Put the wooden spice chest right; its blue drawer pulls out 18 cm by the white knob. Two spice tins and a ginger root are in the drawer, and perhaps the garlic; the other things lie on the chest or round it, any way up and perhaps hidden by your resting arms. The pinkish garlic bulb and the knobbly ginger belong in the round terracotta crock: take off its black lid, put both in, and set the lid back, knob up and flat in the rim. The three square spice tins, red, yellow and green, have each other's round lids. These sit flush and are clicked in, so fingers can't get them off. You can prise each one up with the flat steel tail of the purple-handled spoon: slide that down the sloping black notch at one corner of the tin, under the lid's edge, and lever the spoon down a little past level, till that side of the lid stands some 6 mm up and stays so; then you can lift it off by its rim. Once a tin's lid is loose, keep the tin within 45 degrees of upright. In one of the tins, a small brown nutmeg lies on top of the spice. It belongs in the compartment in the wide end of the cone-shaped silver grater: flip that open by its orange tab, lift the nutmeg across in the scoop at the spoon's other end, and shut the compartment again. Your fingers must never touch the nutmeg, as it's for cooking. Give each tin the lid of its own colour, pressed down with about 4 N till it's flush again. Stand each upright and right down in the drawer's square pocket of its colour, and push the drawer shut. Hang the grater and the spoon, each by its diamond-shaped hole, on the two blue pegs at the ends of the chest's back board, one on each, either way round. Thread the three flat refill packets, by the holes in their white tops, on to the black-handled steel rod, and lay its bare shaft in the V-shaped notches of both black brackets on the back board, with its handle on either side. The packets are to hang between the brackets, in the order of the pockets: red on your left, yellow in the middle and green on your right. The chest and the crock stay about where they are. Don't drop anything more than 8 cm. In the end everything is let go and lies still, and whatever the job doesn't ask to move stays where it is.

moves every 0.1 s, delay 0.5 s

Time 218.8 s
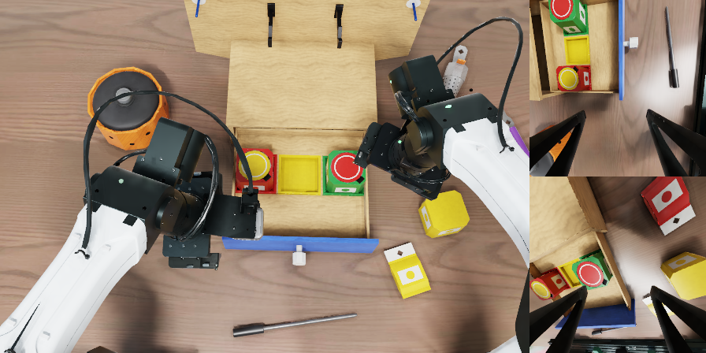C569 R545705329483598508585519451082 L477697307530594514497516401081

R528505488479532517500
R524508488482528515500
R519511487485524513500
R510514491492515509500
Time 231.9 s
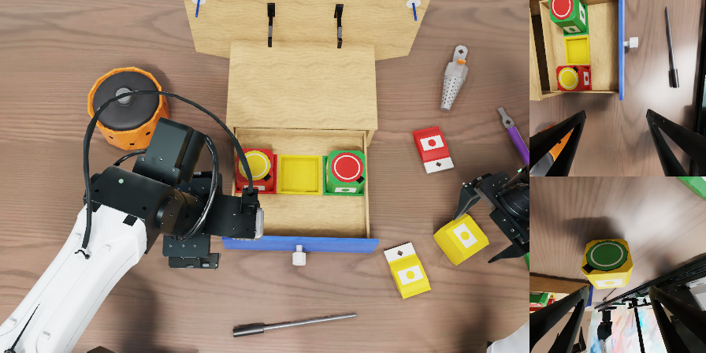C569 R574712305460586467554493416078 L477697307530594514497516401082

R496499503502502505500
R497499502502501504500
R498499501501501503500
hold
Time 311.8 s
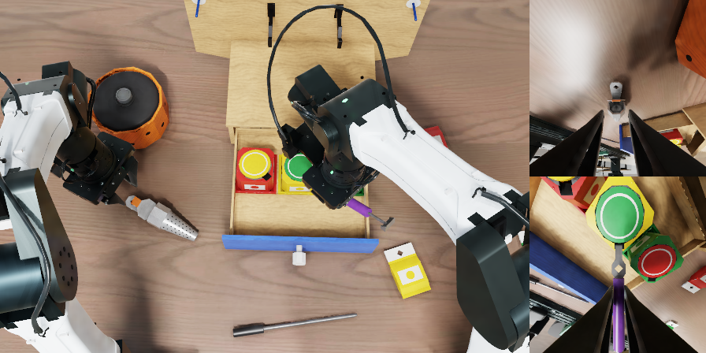C569 R522707322504600495572501569013 L439713324523596486549501587033

R499504502
R499504502
R499504502
R499503501
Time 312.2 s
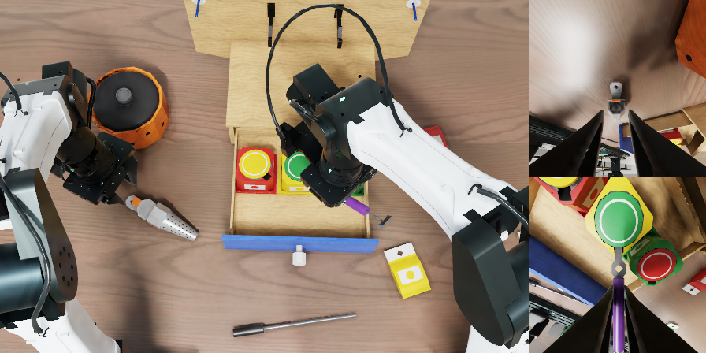C569 R521707323503600495572501569013 L439713324523596486549501587033

R500502500
hold
hold
R504500498
R508498497500501500490
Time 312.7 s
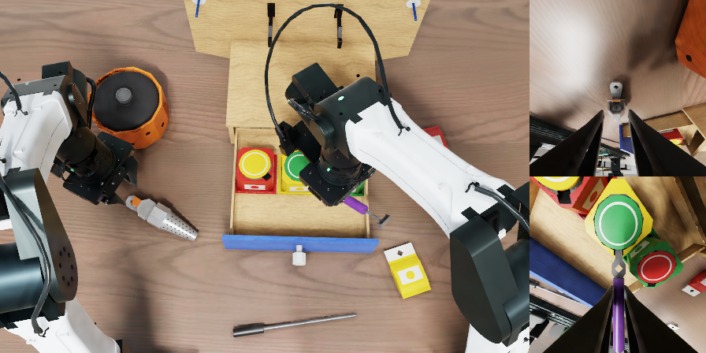C569 R520708323503600496572501569013 L439713324523596486549501587033

R509499496502501502490
R509501495504500504490
R509502493505499505490
R510503493505498506490
R510503493505498506490
R510503493505498506490
R510504493505497506490
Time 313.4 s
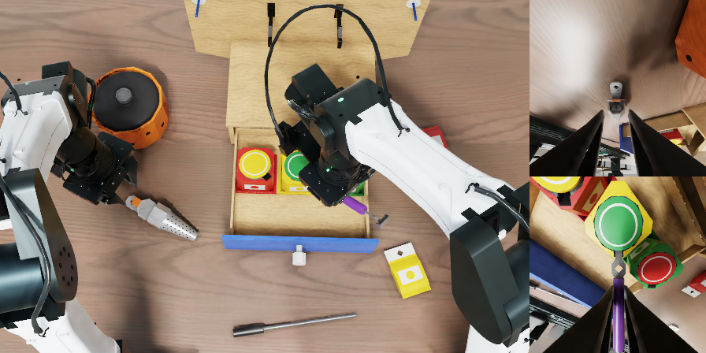C569 R520708323501600498573500569013 L439713324523596486549501587033

R510504493505497506490
R510505493505497506490
R510505493505497506490
R510505493504497506490
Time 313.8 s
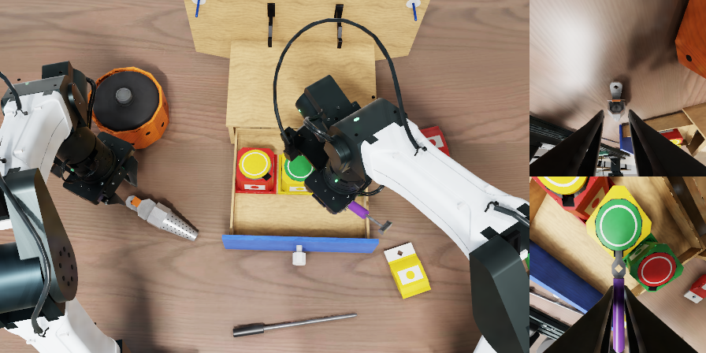C569 R521709323495600506572499570013 L439713324523596486549501587033

R510505493504497506490
R509505493505497506490
R509506493505497506490
R509505493505497506490
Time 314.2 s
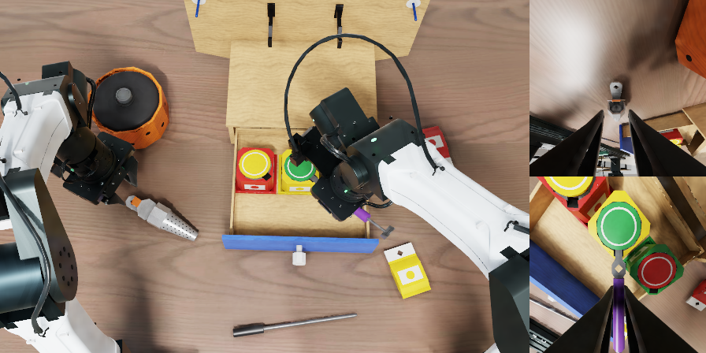C569 R521710323487598515570499571013 L439713324523596486549501587033

R509505493504497506490
R508505493505498506490
R508504493505499506490
R508504493505499506490
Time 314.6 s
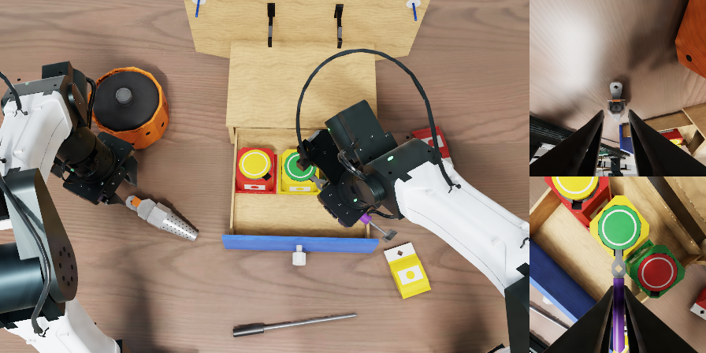C569 R522711323478595522569499572013 L439713324523596486549501587033

R508503493505499507490
R506503492505499507490
R505502491505498506490
R505501491503499504490
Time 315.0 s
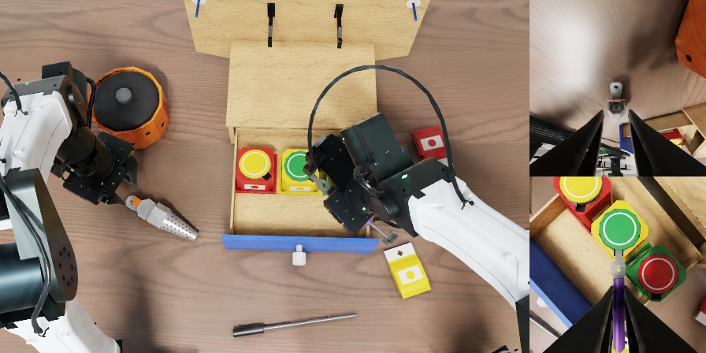C569 R522713323471591528568499573013 L439713324523596486549501587033

R505500491
R505500492
R505500493
R505500493
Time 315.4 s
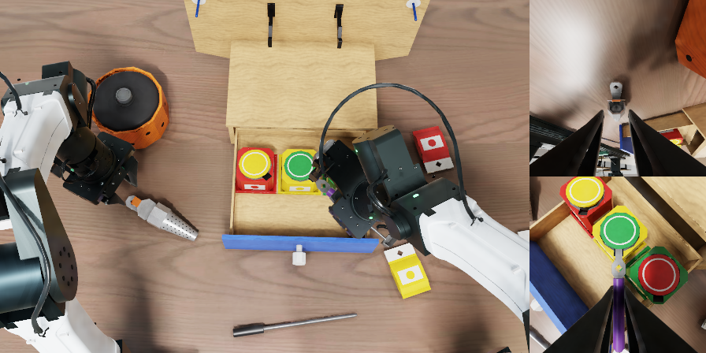C569 R522714323464586535568499573013 L439713324523596486549501587033

R503499495
R502499497
hold
hold
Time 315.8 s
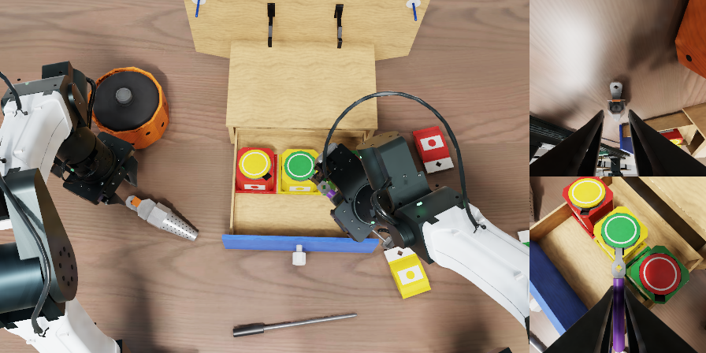C569 R522714322462586536568499574013 L439713324523596486549501587033

hold
hold
hold
hold
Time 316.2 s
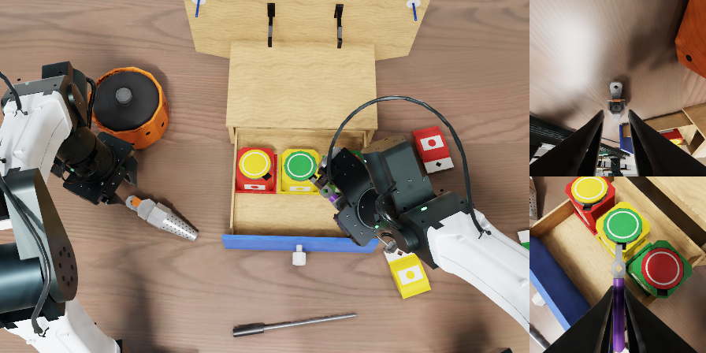C569 R523714320462585535568500574013 L439713324523596486549501587033

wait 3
R500498500
R501497499
R502495498
R503494498
R502486502503500501490
R500477507505500502490
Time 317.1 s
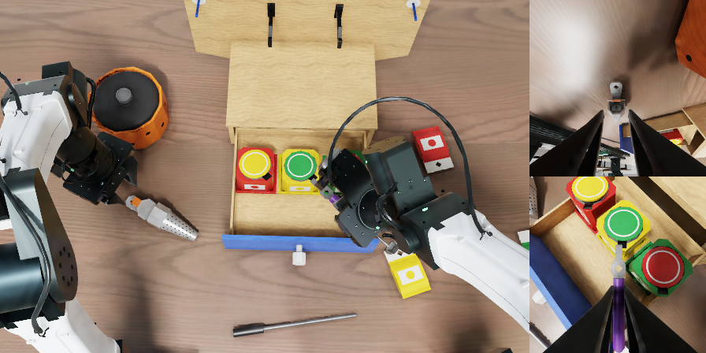C569 R523714320462586535567500574013 L439713324523596486549501587033

R501474506505500502490
R502473506503500501490
R507473506498500496490
R509470510494501493490
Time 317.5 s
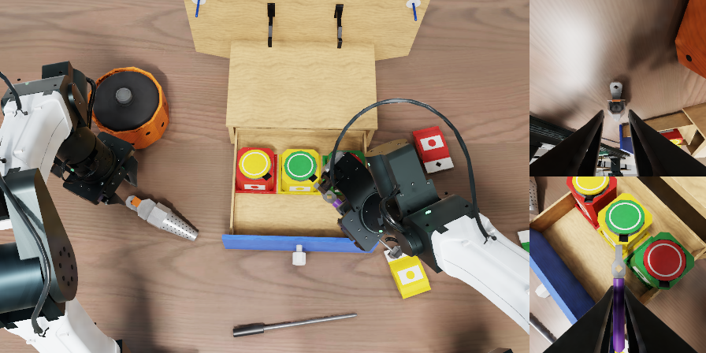C569 R525714318463587533568501574013 L439713324523596486549501587033

R515469515490502487490
R522471520488502481490
R528477522486503477490
R530480523487503476490
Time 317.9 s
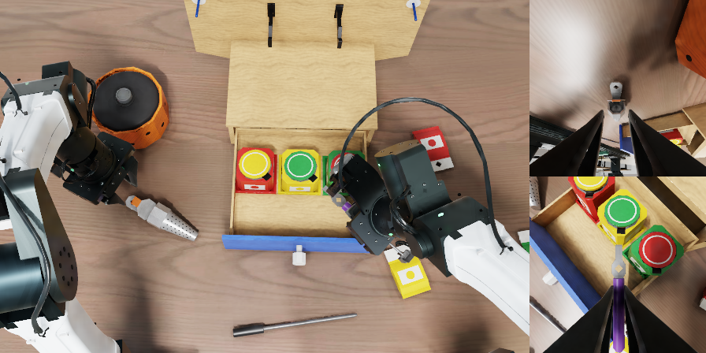C569 R529710315467590529568501573013 L439713324523596486549501587033

R522488523491502480490
R514496521494500484490
R504504522499499490490
R496508524503499494490
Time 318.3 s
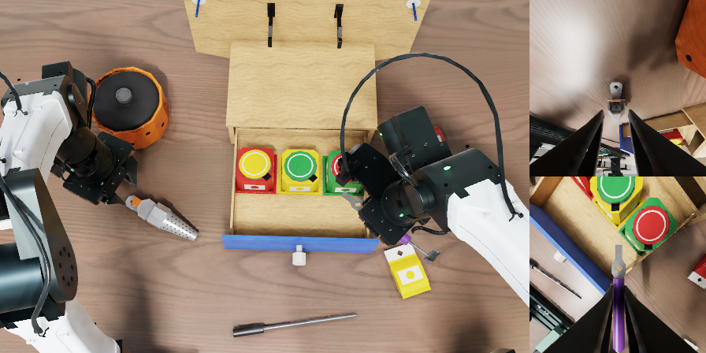C569 R536704313482598509570506571013 L439713324523596486549501587033

R494504521505499497490
R495500518506500499490
R495497517506500499490
R495496515505500499490
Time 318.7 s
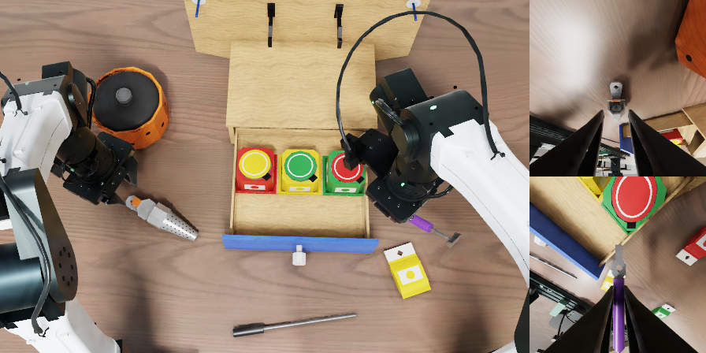C569 R543702315503600490573505569013 L439713324523596486549501587033

R495496514505500499490
R495496515505500500490
R495498512504500500490
R497499507
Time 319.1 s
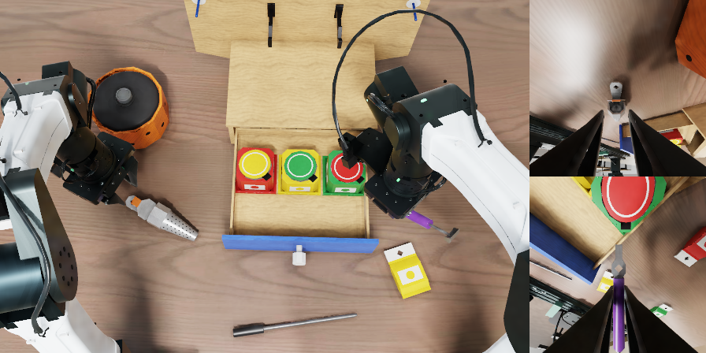C569 R543704316505599490573504569013 L439713324523596486549501587033

R498500503
hold
hold
hold
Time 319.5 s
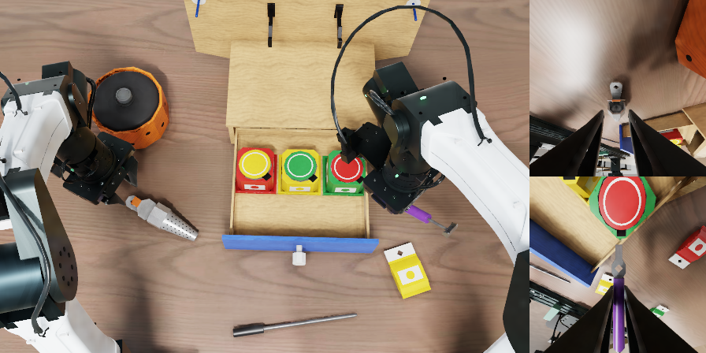C569 R542703319505600493572501569013 L439713324523596486549501587033

hold
hold
R499502500
R498503501
